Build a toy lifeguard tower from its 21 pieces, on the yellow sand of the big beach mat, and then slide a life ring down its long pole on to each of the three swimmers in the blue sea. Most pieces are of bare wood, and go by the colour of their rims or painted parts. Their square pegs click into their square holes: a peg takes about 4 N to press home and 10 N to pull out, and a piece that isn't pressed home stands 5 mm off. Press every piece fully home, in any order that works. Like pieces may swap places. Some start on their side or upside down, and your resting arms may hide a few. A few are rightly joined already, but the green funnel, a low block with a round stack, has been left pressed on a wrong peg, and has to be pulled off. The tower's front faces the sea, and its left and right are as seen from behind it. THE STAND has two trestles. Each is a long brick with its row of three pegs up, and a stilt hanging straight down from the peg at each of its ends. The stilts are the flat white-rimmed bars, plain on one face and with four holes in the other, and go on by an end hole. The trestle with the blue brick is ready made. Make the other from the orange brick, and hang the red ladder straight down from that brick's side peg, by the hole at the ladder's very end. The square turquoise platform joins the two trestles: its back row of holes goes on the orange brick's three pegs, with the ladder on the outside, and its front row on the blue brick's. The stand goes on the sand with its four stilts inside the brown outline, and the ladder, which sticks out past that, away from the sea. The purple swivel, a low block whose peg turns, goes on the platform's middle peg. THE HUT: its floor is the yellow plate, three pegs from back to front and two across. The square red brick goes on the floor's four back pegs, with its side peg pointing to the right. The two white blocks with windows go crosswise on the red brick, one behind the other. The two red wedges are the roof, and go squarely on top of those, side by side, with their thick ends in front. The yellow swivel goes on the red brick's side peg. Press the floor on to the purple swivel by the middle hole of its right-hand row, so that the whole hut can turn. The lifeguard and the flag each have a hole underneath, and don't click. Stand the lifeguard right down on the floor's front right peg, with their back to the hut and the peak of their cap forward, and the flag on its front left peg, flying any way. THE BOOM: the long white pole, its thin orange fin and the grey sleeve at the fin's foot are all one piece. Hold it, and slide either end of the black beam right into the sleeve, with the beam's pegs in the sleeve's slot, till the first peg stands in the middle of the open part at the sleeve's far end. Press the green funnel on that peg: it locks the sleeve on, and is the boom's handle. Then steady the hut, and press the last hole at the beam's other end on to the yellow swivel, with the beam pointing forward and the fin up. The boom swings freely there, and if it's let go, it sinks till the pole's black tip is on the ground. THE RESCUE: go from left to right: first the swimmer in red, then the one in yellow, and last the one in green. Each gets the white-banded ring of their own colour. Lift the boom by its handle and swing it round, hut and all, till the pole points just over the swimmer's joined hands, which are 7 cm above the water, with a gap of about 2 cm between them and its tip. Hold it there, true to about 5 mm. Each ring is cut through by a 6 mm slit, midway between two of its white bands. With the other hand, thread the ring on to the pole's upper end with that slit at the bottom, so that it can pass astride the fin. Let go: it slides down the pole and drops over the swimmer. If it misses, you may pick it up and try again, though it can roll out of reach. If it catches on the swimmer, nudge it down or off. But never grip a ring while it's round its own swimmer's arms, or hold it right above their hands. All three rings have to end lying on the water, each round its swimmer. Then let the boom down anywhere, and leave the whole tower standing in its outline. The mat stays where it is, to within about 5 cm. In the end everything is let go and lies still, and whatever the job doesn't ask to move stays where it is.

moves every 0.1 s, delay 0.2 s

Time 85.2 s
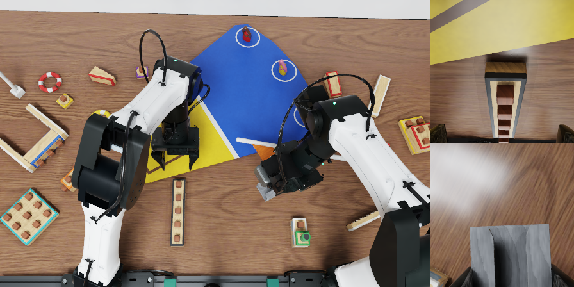C569 R535696301454583469451506587039 L482711314499587451600502500058

L503499497
L503499498
L504498498
L504498498
L504498498
L503498498
L503498498
L503498498
L503498498
L503498498
L503498499
L502499499
L501499499
hold
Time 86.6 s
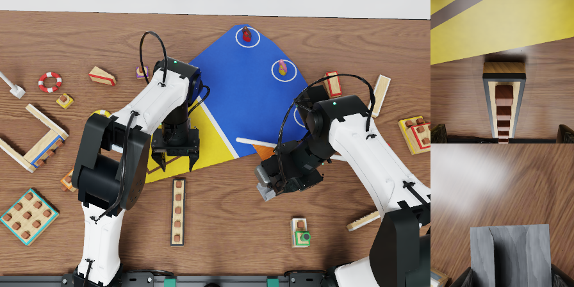C569 R535696301454583469451506587039 L482711313499587450600501500058

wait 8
L501502498
L501506496
L502513492
L502518489
L502518487
L502516487500499500500
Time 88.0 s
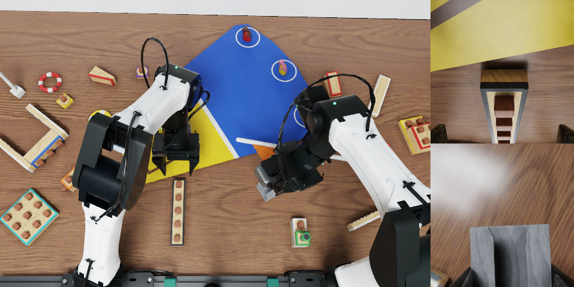C569 R535696301454583469451506587039 L482715311499586449600501499058

L502512491
L502509493
L502504497
L502500499
L503497502503498500500
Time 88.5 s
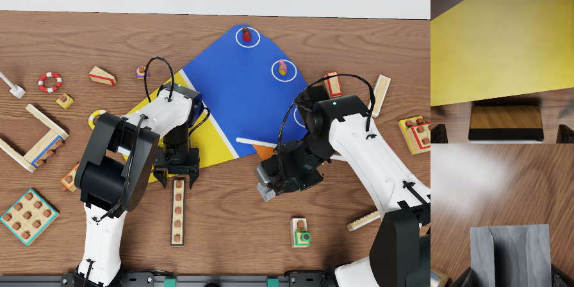C569 R535696301454583469451506587039 L482724306498585447600501498058

L502496503503498500500
L502496503503498500500
L502496503
L502496503
L502496503
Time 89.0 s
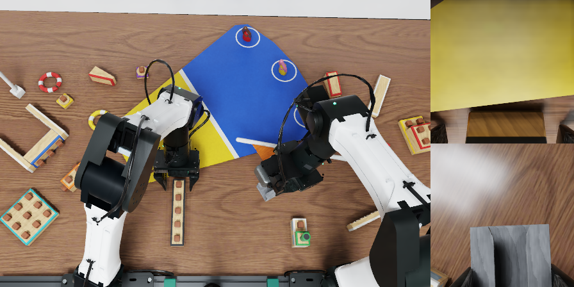C569 R535696301454583469451506587039 L482724305499585447600501499058

L502496503
L501496503
L501497502
hold
L500500501500500500460
L500500501500500500460
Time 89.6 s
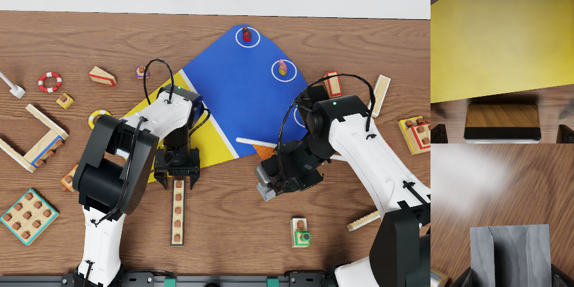C569 R535696301454583469451506587039 L482723306499586449600501500058

L500499501500500500462
L500499501500500500470
L500500501500500500470
L500500501500500500470
hold
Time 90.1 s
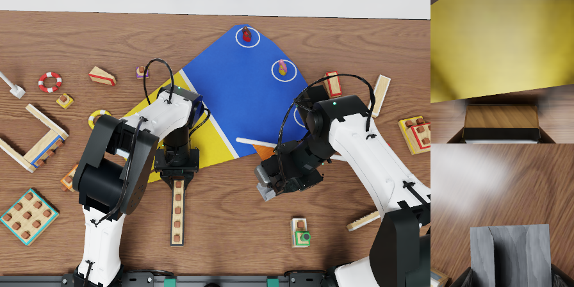C569 R535696301454583469451506587039 L482723306499586449600501500031

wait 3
R497500504503502497490 L501492503
R493500509506504495490 L502485506501500499490
R487495520512513490490 L502473506
R482492527516520486490 L503465508503500499490
R478482532518529488490 L503466507504500498490
R478476535519536491490 L503473507504500498490
R476468534518540497490 L502484505
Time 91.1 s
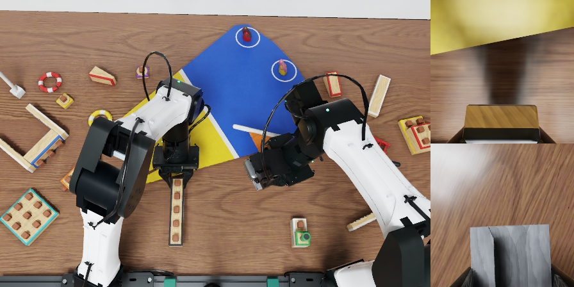C569 R530694308458590487460495592039 L482716305499585448600501500031

R475462533517542502490 L502492504
R474456529516542509490 L502495504
R474451527515542515490 L501495504
R476446521513540520490 L501495504
R476442517512538525490 L501495504
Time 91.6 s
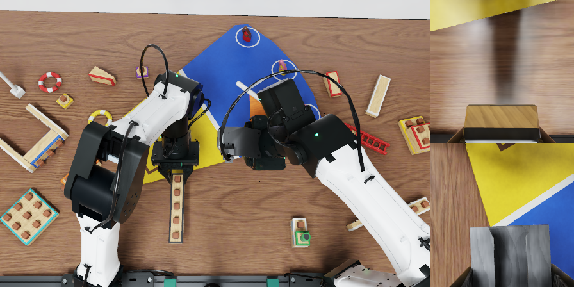C569 R517680320458586529501469595039 L482712306499586449600501500031

R482454508507536525490 L501495508502498499490
R487468499502535524490 L501495513504495498490
R499501485494534517490 L506494526505485495490
R508531473487533511490 L511493538506476493490
R522560466484533502490 L514480560510464488490
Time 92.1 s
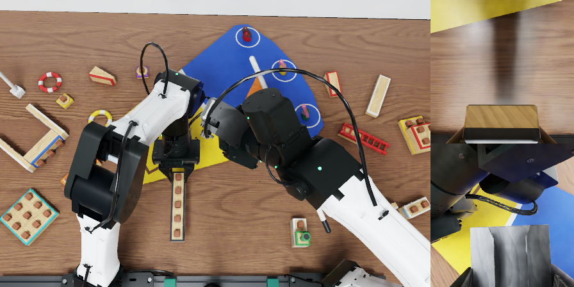C569 R506662322452567557546464581039 L483711307501587450600500502031

R531570464485533496490 L516471569510456484490
R542571465490531491490 L515465567508457482490
R548566468495530489490 L513463560504460481490
R544548479500525489490 L520474535499474484490
R537532488503521491490 L526487515496485488490
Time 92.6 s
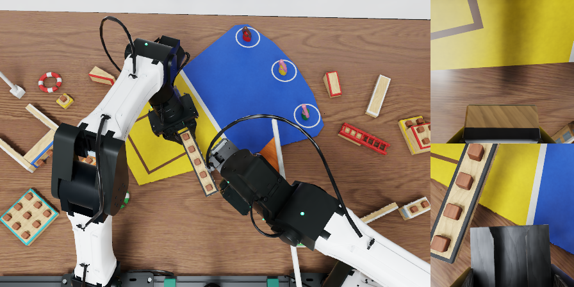C569 R514685304472579554570478568039 L489699332535590474588478543031

R524514498505515495490 L527499499494495493490
R516506502505510497490 L527503495496501496490
R510503503505507497490 L521504496497503497490
R508504502504504496490 L514505499498502498490
R508505502504503496490 L507506503
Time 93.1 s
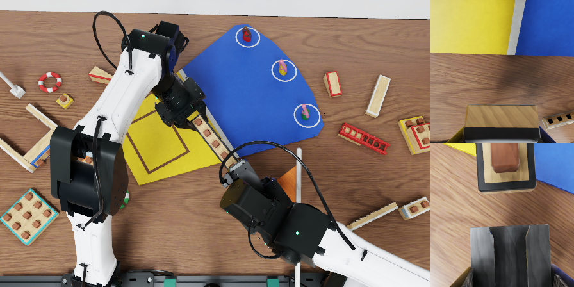C569 R523694298488582556579474555039 L497692335548585479578470555031

R507505502503503496490 L505506504
R507505501503503496490 L504506504
R507505501503502496490 L504506504
R506505501503502496490 L504506504
R506505501503502496490 L504507504
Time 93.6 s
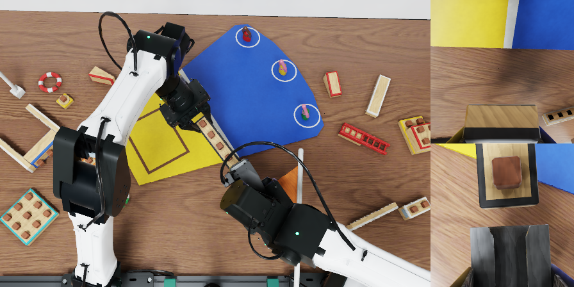C569 R523694299489582557580474554039 L499692334548585478578469555031

R506505501503502496490 L504507504
R506505501503502496490 L504506504
R506505501503502496490 L504506504
R506505501503502496490 L504507504
R506504502502502497490 L504507503
R504503502502502498490 L504507503
R502502501 L504507503
R501502501 L504507503
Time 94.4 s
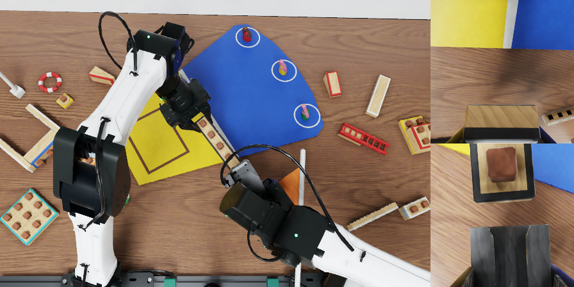C569 R524695299491581558580471552039 L499692335548585478578469555031

R501502500 L504507503
R501502500 L504507503
R500502500 L503507503
L502506503
L501503502
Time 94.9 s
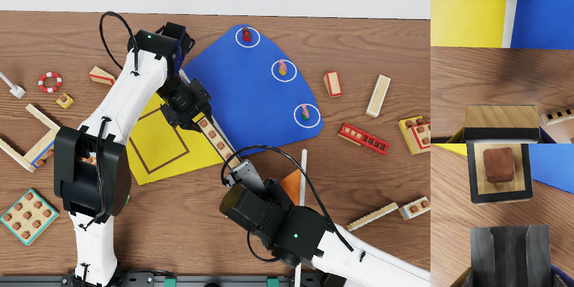C569 R525695299492580559580470551039 L499692335549584478578469555031

L501501502
R500502500 L501501502
R500502500 L501501502
L501501502
L500502501
L500502501
L500502501
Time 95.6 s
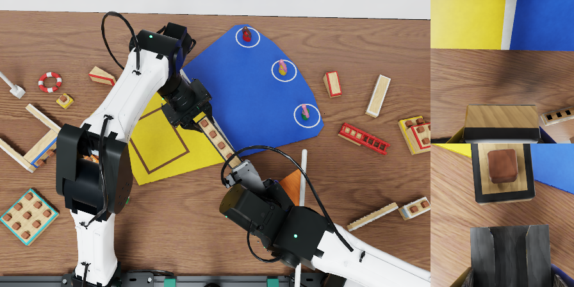C569 R525695299492580559580470551039 L500693335549584477578469555031

L500502501
L500502501
L502502500
L503501498499501501490
L505502497498501501490
L505503497497501501490
L503503497
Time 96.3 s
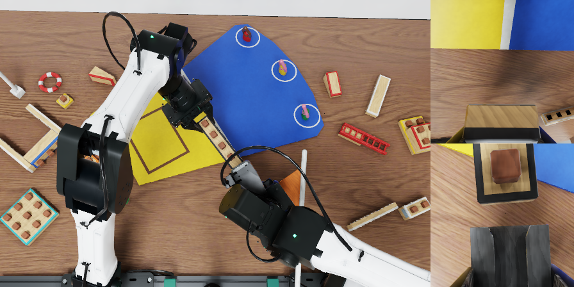C569 R525695299493580559580469551039 L501693335549584477578469555031

L500502497
L499500498
L499500498
L499500498
L499501498
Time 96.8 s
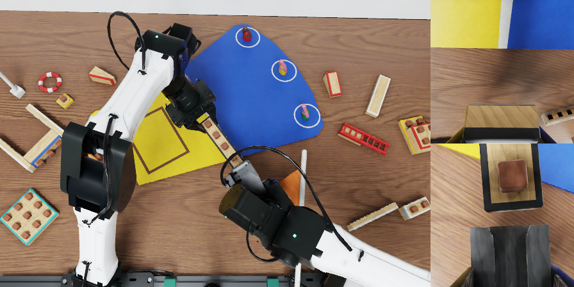C569 R525695299493580559580470551039 L502694335549584476578470554031

L499501498
L499501498
L499501498
L499501498
hold
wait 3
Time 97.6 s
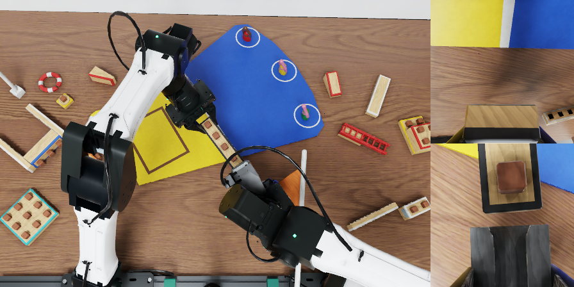C569 R525695299493580559580470551039 L502694335548584475579471555031

L499501498
L499502497499501501490
L499502497
L499502498
hold
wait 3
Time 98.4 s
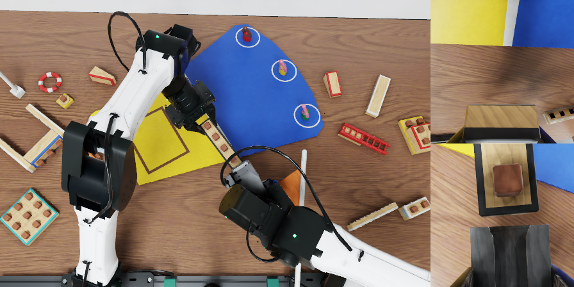C569 R525695299493580559580470551039 L502694334548584474579472555031

L503501498
L505501497500502500490
L507501496
L508500496
L504500497
L501499497499501500490
L502500497
L502500498500502500490
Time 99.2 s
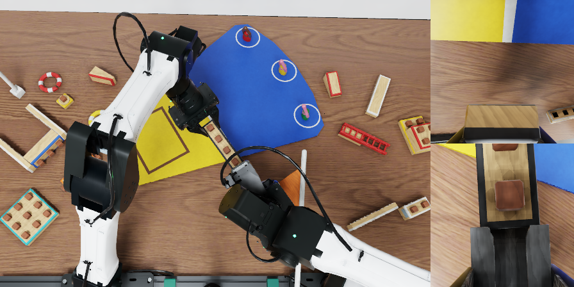C569 R525695299493580559580470551039 L503694333547584473580473554031

L503500498
L503500499501501500490
L502500499500500499490
L502500499
L502500499
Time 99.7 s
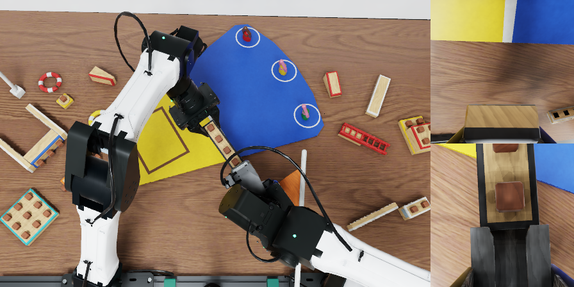C569 R525695299493580559580470551039 L503694333546584473580473553031

L501500499
L501500498
L501500498
L501500498
L501500498
L501500498
L501500498
L501500498
L501500498
L501500498
L501500497
L501500497
L501500497
L501500497
L501500497
L501499498
L501499498
L501499498
L501499498
L501499498
L500498498
L501498498
L501499498
L501498499
L500498498
L500498499
L502498499
L503498498
L502498498500501500490
L501499497
L502500498
L502501499
L503500499
L503500498
L503499499
L502498498500500499490
L502499499
L502499498500501500490
L502499498
L502499498
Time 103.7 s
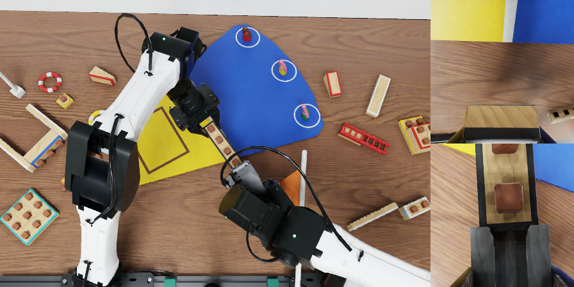C569 R525696299493580559580469551039 L504695332547584472580473553031

L502499499
L502499499
L502499499
L502499499
L502499499
L502499499
L502498499
L502499499
L502499499
L502499499
L502499499
L502499499
L502499499
L502499499
L502499499
L502499499
L502499499
L502499499
L502499499
L502499499
R499499501500500500506 L503498497500501499506
R499498501 L505497495
R498497502501500501500 L506496492
R498496502 L508494490499501498500
R497495503 L508493488498501498500
R496494504503500502500 L510492487498502497500
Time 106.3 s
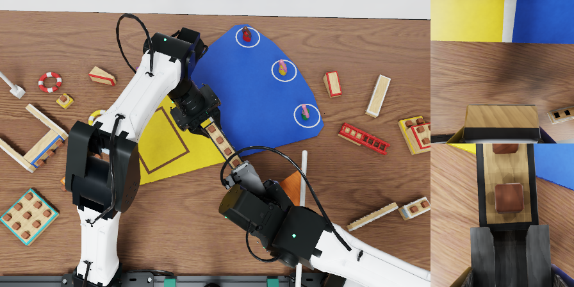C569 R525696298493581558580469551039 L504695332546584473580473553031

R496493504503500502500 L511491485497502496500
R496492505503500502500 L513491483497502496500
R496492506504501502500 L514490481496502495500
R495491507504501503500 L516489479496502495500
R495490508505501503500 L517488478495502494500
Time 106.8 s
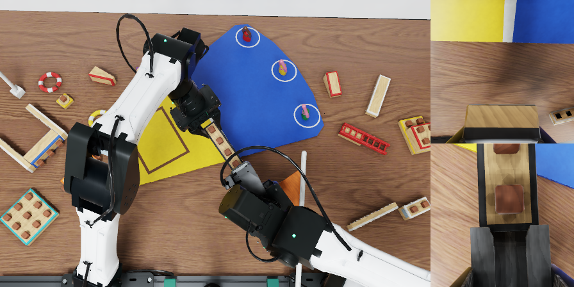C569 R525696298493581558580470552039 L504695332546585474581472552031

R499492505503501501500 L510487485497500495500
R499492505503501501500 L504487490498498496500
R499493504503501500500 L504488490498498496500
R500493504 L505489490498498496500
R500493503 L504490491499498497500
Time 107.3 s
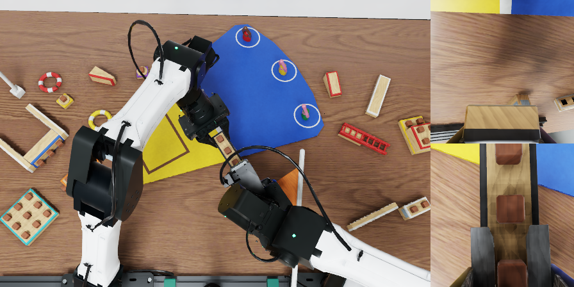C569 R524695299491579560581471551039 L509694326547583468583472549031

R500494503 L503490493500497497500
R500494503 L503490493500497498500
R501495503 L502491493500497498500
R501495503 L501492494500497498500
R501496502 L501492495501497498500
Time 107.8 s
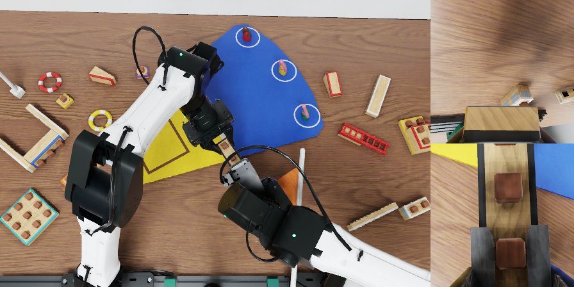C569 R524695300491579561581471550039 L511694321548581466582472550031

R501496502 L500492496
R501496502 L500492495
R501496502 L501493494
R501496502 L503493492
R500496502 L504494490
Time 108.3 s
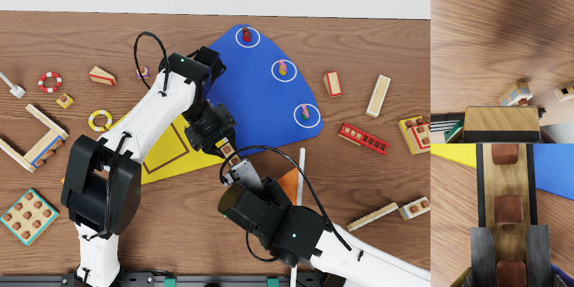C569 R524694300491579561581470550039 L512693319549581468581471550031

R500496502 L505494489
R499495502 L506494488
R499495503 L507495487497500499500
R498495503 L508496485496500499500
R498495503 L509497483496500499500
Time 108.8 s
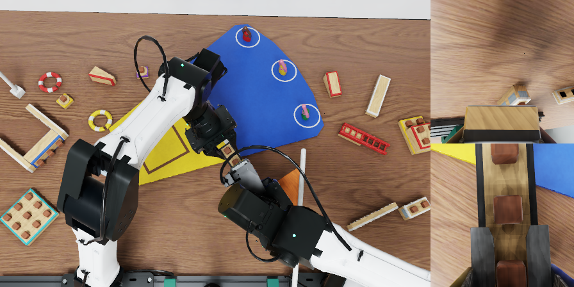C569 R524695299492579560581470550039 L513694319549582470581470550031

R498494503 L509497483495500499500
R498494504503500502500 L509497482495500499500
R498493505503501502500 L511498481494501498500
R498493505504501501500 L512499480494501498500
R498492506504501501500 L512498481494501497500
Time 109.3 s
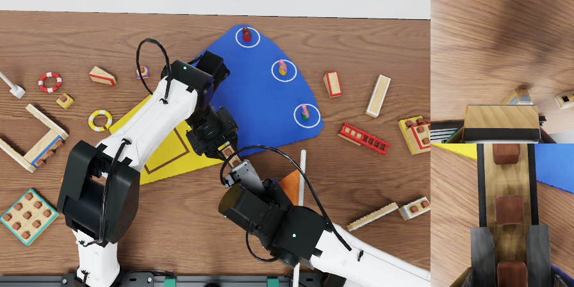C569 R524695299492580559581471551039 L513695318547583471581471551031

R497492507504501502500 L512497483494500497500
R497491507505501502500 L513496485495500496500
R496491507505501502500 L513496485495500496500
R496491507505501502500 L512495485495500496500
R496491508505501502500 L512495485494500496500
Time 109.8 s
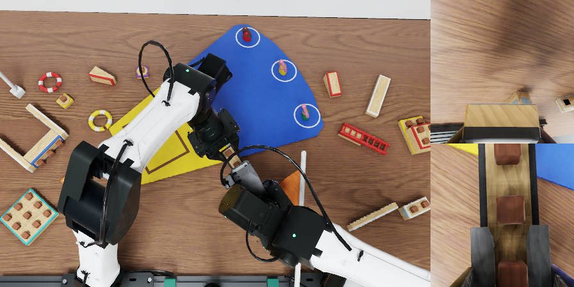C569 R525696298493581558580470552039 L514696318546584472581472551031

R496491508505501502500 L511495485494500496500
R496491508505501502500 L512495485494500495500
R496491507505501502500 L512495485494500495500
R495491507505501503500 L511495485494500495500
R496491508505501503500 L511494485494500495500
R496491508505501503500 L512494485494500495500
R498495504503500501490 L506497493497500498490
R500500500500500500490 L500500500500500500490
L500499500
hold
